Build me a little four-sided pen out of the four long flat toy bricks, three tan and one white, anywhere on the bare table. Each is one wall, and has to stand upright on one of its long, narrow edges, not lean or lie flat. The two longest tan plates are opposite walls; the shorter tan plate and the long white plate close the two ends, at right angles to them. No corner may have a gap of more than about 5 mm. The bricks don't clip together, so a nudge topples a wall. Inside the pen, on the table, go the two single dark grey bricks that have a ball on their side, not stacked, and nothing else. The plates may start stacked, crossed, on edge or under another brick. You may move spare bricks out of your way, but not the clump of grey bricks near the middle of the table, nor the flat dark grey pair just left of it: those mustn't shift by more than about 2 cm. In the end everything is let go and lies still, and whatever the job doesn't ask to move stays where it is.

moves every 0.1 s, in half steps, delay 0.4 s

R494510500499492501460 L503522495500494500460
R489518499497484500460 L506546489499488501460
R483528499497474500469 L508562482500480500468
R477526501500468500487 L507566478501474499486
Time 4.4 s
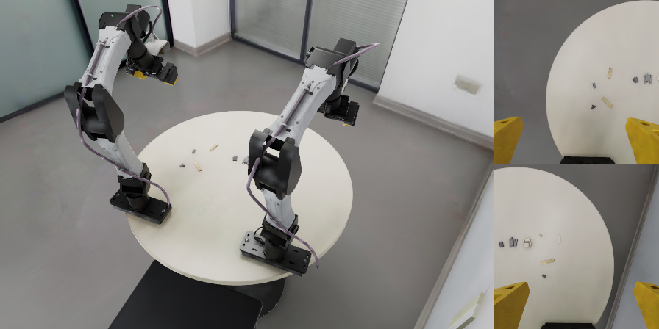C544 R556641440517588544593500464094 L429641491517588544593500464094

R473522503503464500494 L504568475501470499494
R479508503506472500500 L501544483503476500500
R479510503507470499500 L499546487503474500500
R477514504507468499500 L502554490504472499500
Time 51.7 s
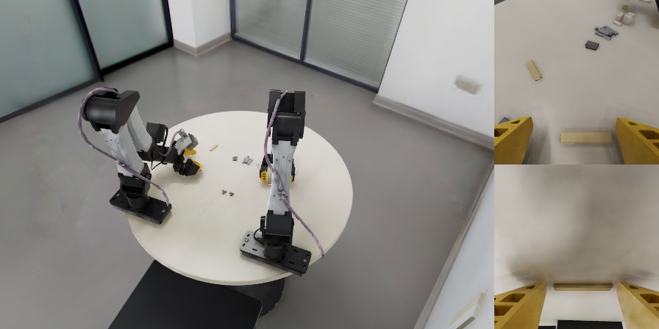C544 R526719450494592462599500485061 L456714476577552537541504409075

R500500497500500500492
R500500497500500500492
R502500496500500500495
R502500496499500499506
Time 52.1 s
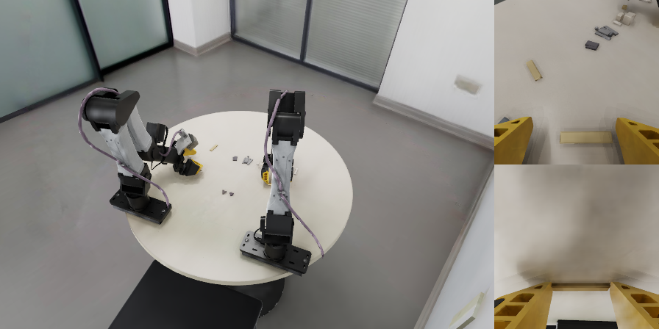C544 R526719450494592462599500484050 L456714476577552537541504409075

hold
hold
hold
hold
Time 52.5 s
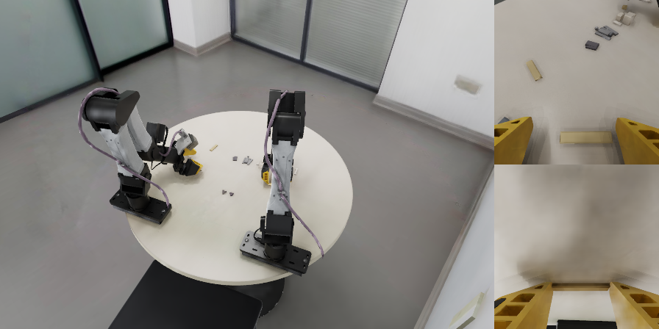C544 R526719450494592462599500484050 L456714476577552537541504409075

R500488503504500499500
R501476510510500499500
R502458517518500500500
R502438530527500497500
R499424538537500497500
R494424538543502497500
R481436527546504497500
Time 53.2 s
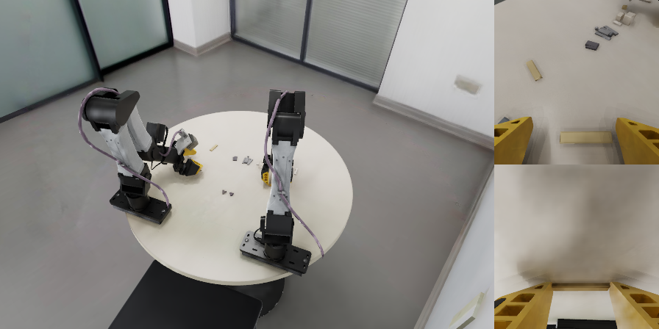C544 R526719449494592462599500484050 L456714476577552537541504409075

R469446519548504497500
R455460510551508497500
R447470504554510500500
R442474498552514502500
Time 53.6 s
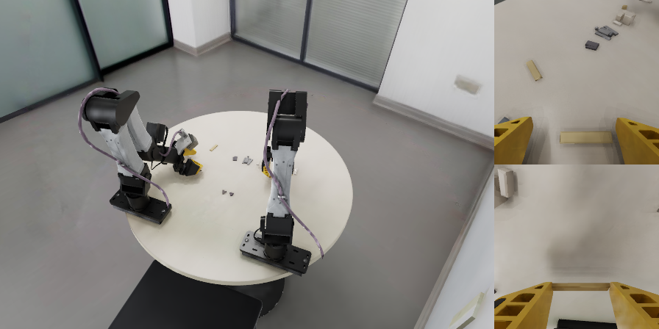C544 R526711452495597477599501484050 L456714476577552537541504409075

R442476495549516502500
R444478497549518502500
R446478497549520502500
R449478497547522501500
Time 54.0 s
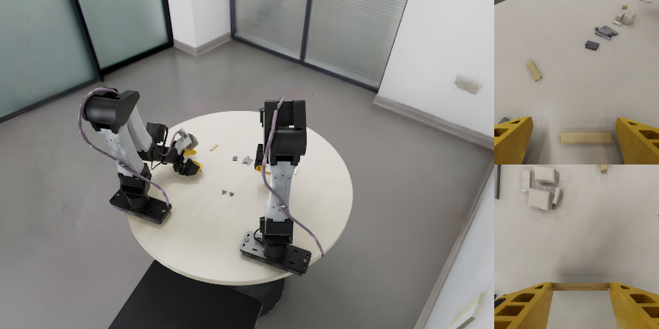C544 R519708452497600506599504484050 L456714476577552537541504409075

R452478497547524501500
R453478499547526501500
R456478499547528501500
R457476500547532501500
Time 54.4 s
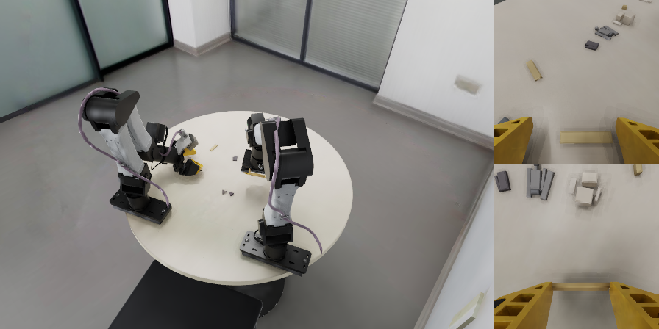C544 R508707450496594533598510483050 L456714476577552537541504409075

R459474499548534503500
R462472499549536502500
R463470501549538502500
R467482499546538497500
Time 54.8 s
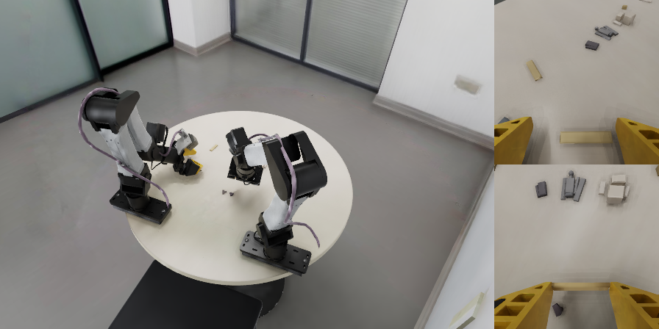C544 R497708448497584554597515481050 L456714476577552537541504409075

R475492499542538493500
R490490504534532494500
R492484509533528495500
R485480513531522496500
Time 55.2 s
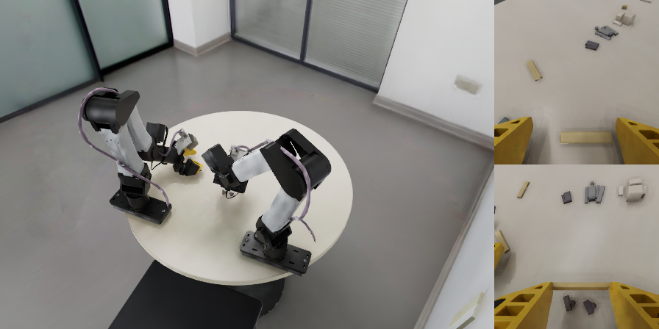C544 R487707445503571570595519477050 L456714476577552537541504409075

R479484513527518497500
R474480515526516499500
R475472520522512504500
R478474517520508504500
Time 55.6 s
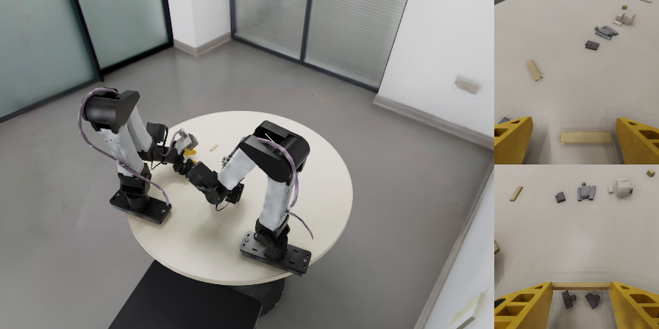C544 R486712442517562576594513469050 L456714476577552537541504409075

R479478516517506501500
R478486514514506498500
R477488513513506499500
R477484513514506501500
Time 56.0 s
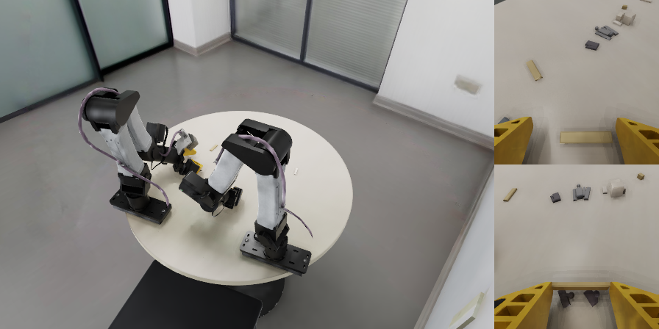C544 R486714441524557579593510465050 L456714476577552537541504409075

R476480516514504504500
R476476518514504506500
R476474518514502506500
R475474517511502506500
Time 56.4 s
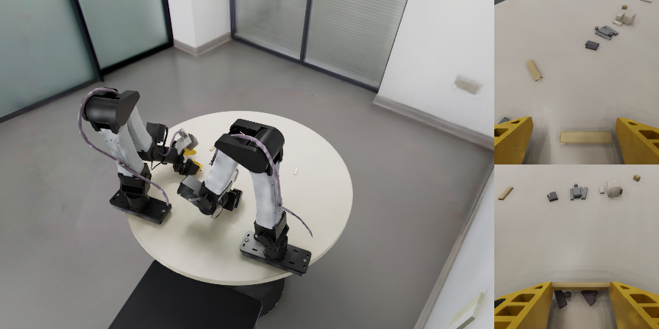C544 R486716441527555579593506464050 L456714476577552537541504409075

R476476516511502506500
R476476516511502506500
R482480513510502505500
R490488506507502502500
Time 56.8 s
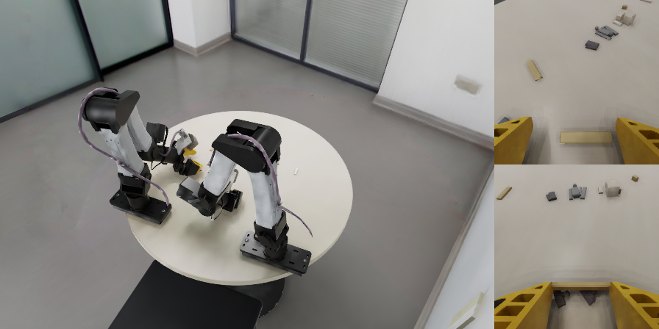C544 R486716440528554580593506463050 L456714476577552537541504409075

R496494504
hold
hold
hold
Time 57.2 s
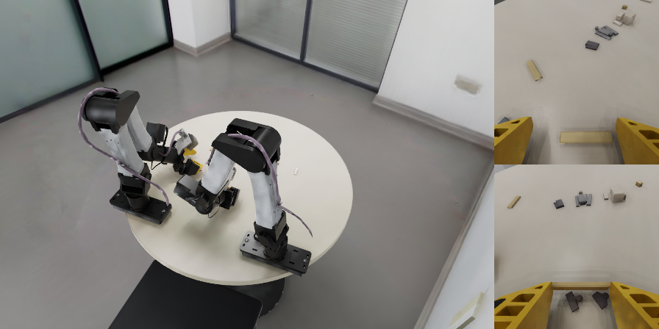C544 R484714442527551582592510463050 L456714476577552537541504409075

hold
R500508500502500496500
R503516500505500490500
R503514500505500490500
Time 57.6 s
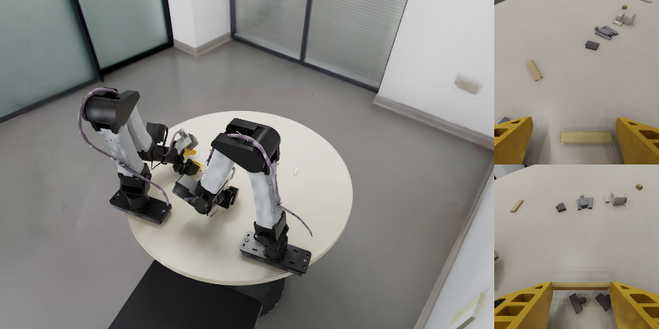C544 R483713443527550582592511463050 L456714476577552537541504409075

R504510502503500492500
R504506504503500492500
R505508506503500492500
R507510507503498489500
R509508508502498487500
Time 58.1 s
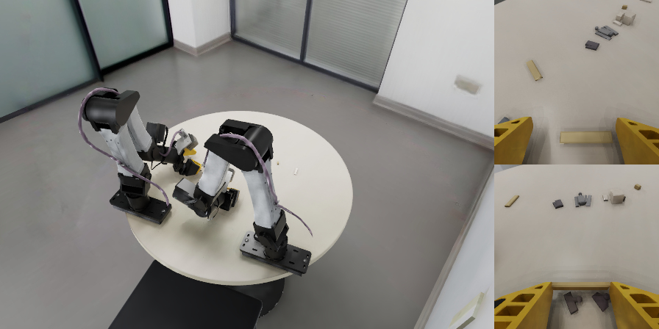C544 R484716442530548582593506463050 L456714476577552537541504409075

R512506505499498487500
R510502502499498490500
R508500500499500493500
R508502500499500493500
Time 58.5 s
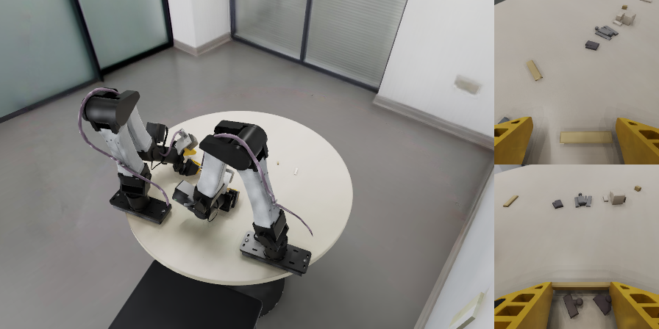C544 R484717443531545583593504463050 L456714476577552537541504409075

R507502502
R506502500
R504500502
R504500502
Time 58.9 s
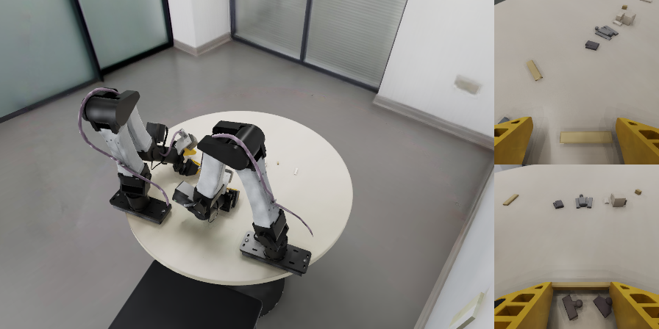C544 R484717443532544584593501464050 L456714476577552537541504409075

R504500502
R504500502
hold
hold
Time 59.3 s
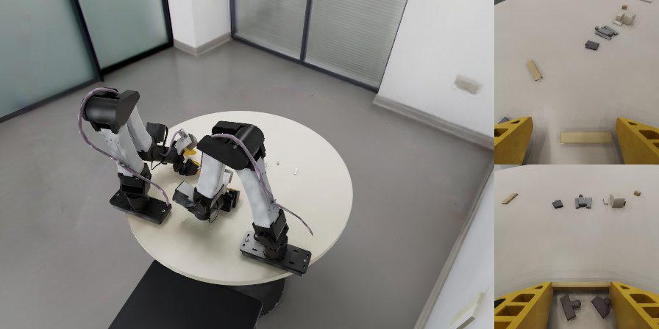C544 R484717443532544584593500464050 L456714476577552537541504409075

hold
hold
R501500499501500501518
R501500499501500501518
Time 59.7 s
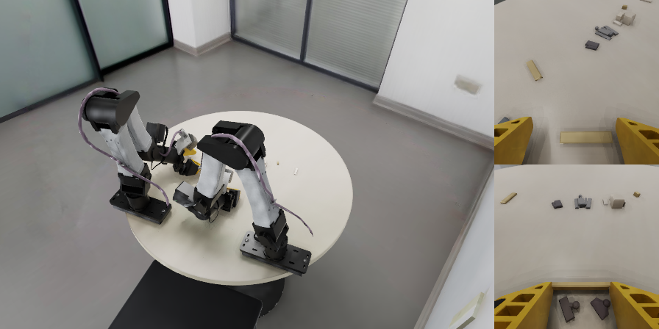C544 R485717444533544584593499464050 L456714476577552537541504409075

R503502497500500500510
R503502497
R503502497
R503502497
R500494500501500504500
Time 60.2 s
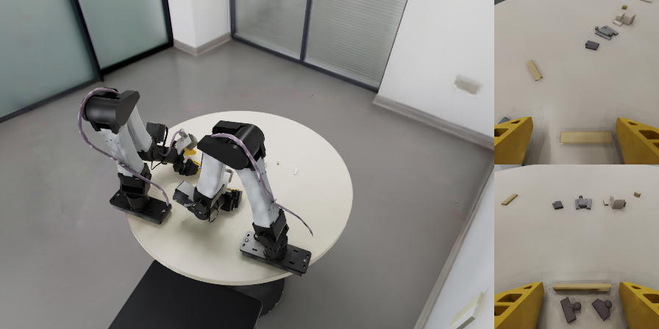C544 R484717444533543584593500464067 L456714476577552537541504409075

R494484502504500507500
R487468506506500513500
R481454509510500520500
R483460507507500517500
R490476504505500512500
R496488501
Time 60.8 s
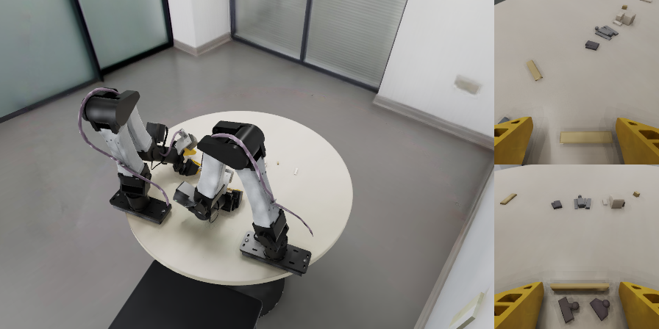C544 R485717444532543584593500464067 L456714476577552537541504409075

R496490501
R496490501
R496490501
R497492500
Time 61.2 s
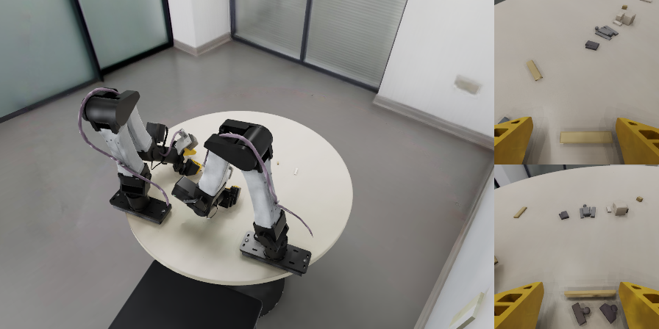C544 R483713445530542585593507464067 L456714476577552537541504409075

R499496501
hold
hold
hold
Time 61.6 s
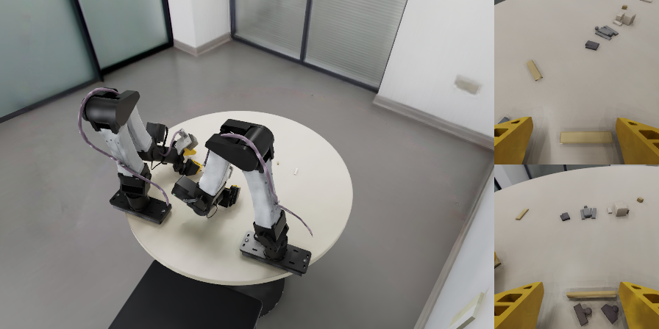C544 R482712445529542586593509464067 L456714476577552537541504409075

L500502497500498500495
L499504493499498501495
L497510487493498501492
L498514486490498501495
L498518486490498501500
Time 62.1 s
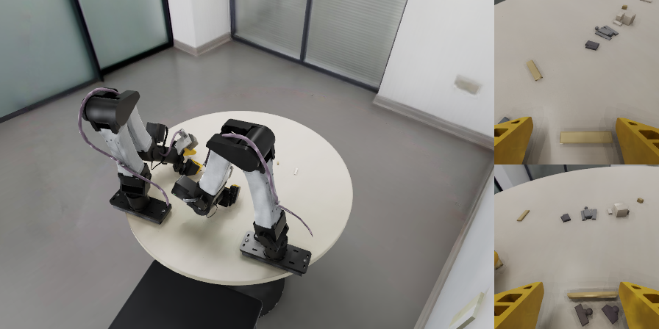C544 R482711445529542586593509464067 L456714476577552537541504409075

L498520486489498502500
L500522484486500502500
L500520484487500501500
L501518486487500501500
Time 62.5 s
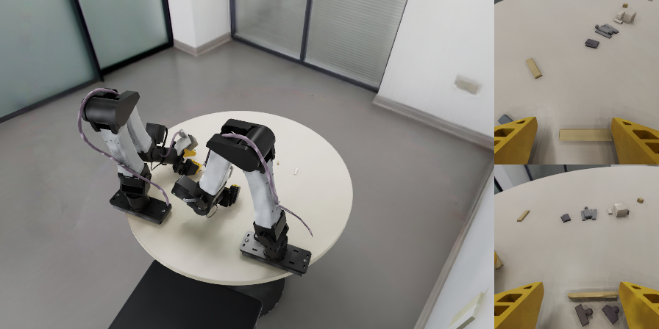C544 R482711445529542586593510464067 L456714475577552537542504409067

L501514489490500501500
L500510492493500501500
L500510492493500501500
L500510492493500501500
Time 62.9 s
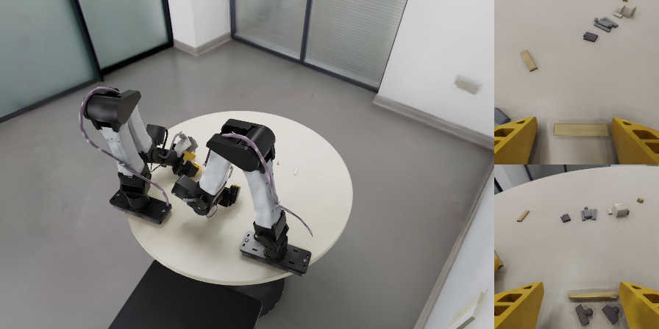C544 R482711445529542586593510464067 L455716474576554536542501409067

L502510490493500501500
L502508493
L500506494
L500504494
L500502497
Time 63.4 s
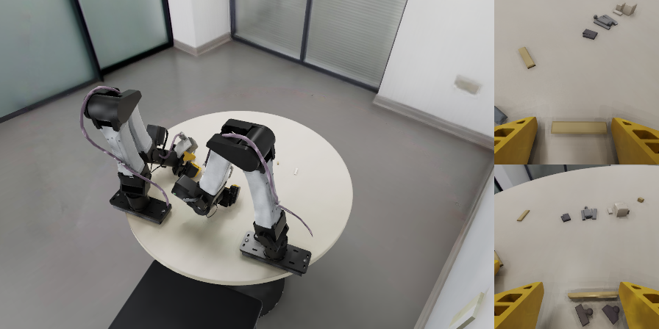C544 R482712445529542586593510464067 L455717473576555535542500409067

hold
hold
hold
L501500499500500500495
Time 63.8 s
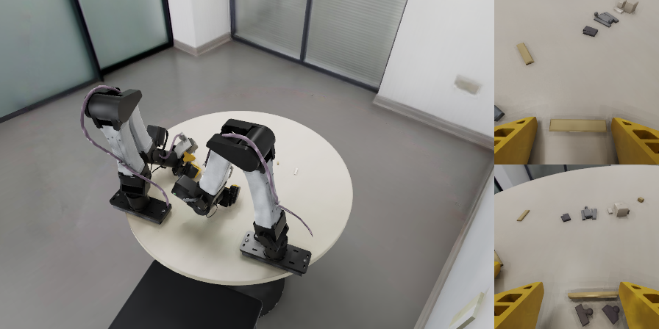C544 R482712445529542586593510464067 L455718473575556535543498410067

L501500499500500500495
L501500499500500500492
L501500499500500500492
L501500499500500500492
L500500500500500500492
L500500500500500500492
